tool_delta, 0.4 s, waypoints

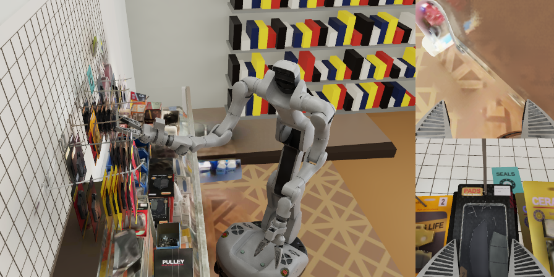R -417 910 1456, -88 -46 -11, -10 -5 99, 80. L 308 1627 1230, -29 87 -40, -79 2 62, 119. Base. Camera 1446, 0 56 83, 100 0 0

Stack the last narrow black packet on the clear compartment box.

R588493377504475506493 B500500500
